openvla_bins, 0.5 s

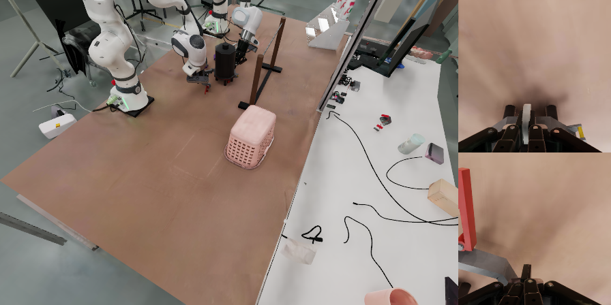R -194 -446 1306, -13 20 97, -99 2 -14, 0. L 32 -578 1409, -40 80 45, 74 57 -35, 8. Camera 871, 6 -58 -81

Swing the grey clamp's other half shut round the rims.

169 142 121 129 128 128 0 128 128 128 128 128 128 0
